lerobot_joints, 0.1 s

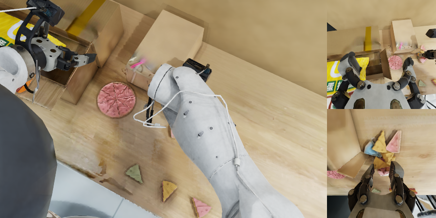R joints -17 -81 1 -62 -3 56 57, 484 -29 37, 18 -1 -98, -2 -100 0, 43. L joints 88 -59 -82 -126 63 17 -56, 465 253 215, 82 -10 -56, -12 -99 0, 120. Camera 154 -152 965, 33 18 -93, 48 -88 0
{"right_j1.pos": -17.3, "right_j2.pos": -80.6, "right_j3.pos": 1.5, "right_j4.pos": -61.8, "right_j5.pos": -3.3, "right_j6.pos": 55.5, "right_j7.pos": 56.7, "right_grip.pos": 36, "left_j1.pos": 87.7, "left_j2.pos": -59.3, "left_j3.pos": -82.4, "left_j4.pos": -126.2, "left_j5.pos": 63.2, "left_j6.pos": 16.8, "left_j7.pos": -55.6, "left_grip.pos": 100}

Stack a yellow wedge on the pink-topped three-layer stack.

{"right_j1.pos": -17.2, "right_j2.pos": -80.1, "right_j3.pos": 1.4, "right_j4.pos": -63.5, "right_j5.pos": -3.4, "right_j6.pos": 56.5, "right_j7.pos": 56.8, "right_grip.pos": 29, "left_j1.pos": 87.7, "left_j2.pos": -59.3, "left_j3.pos": -82.4, "left_j4.pos": -126.2, "left_j5.pos": 63.2, "left_j6.pos": 16.8, "left_j7.pos": -55.6, "left_grip.pos": 100}
